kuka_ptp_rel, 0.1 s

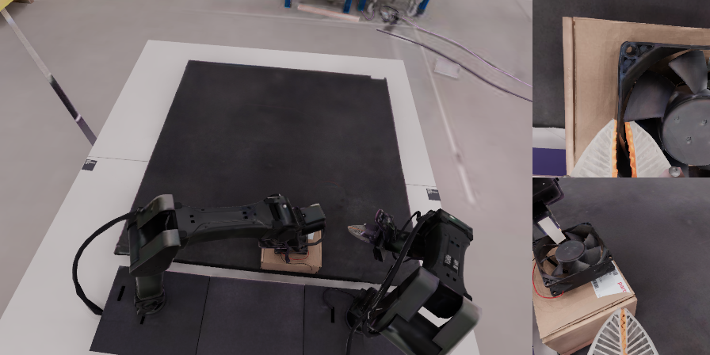R joints -31 71 44 -82 -60 -111, 193 -241 199, 38 80 -46, 90 -43 -1, 0. L joints -66 108 83 -61 -13 -72, 179 -45 122, 22 1 -98, 9 -100 1, 6. Camera -99 -18 885, 53 2 -85, 8 -100 3

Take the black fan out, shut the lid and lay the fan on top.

L: PTP_REL {A1 -0.04, A2 1.13, A3 0.29, A4 -0.05, A5 0.13, A6 -0.07}
L: GRIP(0.0)
